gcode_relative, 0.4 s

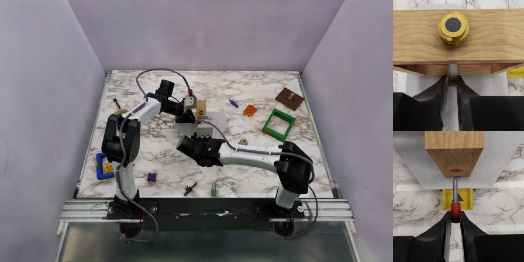R 246 16 103, 76 1 -65, 1 -100 0, 13. L 383 51 103, 0 -87 -49, -100 0 0, 11. Camera -162 46 951, 50 -1 -87, -1 -100 1

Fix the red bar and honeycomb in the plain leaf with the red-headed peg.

T1 G91 G1 X1.5 Y-0.1 Z-0.1 A0.3 B3.4 C0.3 S0.0
T2 G91 G1 X0.1 Y0.3 Z-0.1 A0.0 B0.0 C0.0 S0.0
